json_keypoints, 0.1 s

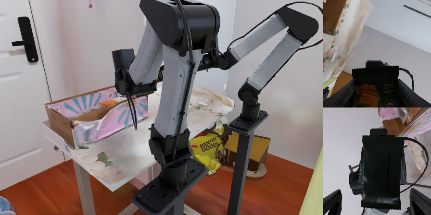R 240 -21 199, 39 91 -10, -36 6 -93, 80. L 283 17 173, 34 -93 -15, 40 0 92, 47. Camera -276 573 401, 62 -68 -40, -74 -67 -1
{"right": {"points": [193.2, -131.2, 210.7, 258.4, -24.3, 245.7, 222.3, -18.6, 152.6]}, "left": {"points": [242.0, 128.2, 190.7, 296.2, 16.8, 203.5, 269.3, 16.8, 142.1]}}

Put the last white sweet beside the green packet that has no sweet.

{"right": {"points": [184.8, -153.9, 214.2, 246.1, -43.0, 242.8, 210.4, -44.0, 149.7]}, "left": {"points": [232.3, 148.5, 201.1, 281.4, 34.9, 208.9, 259.2, 38.5, 150.6]}}
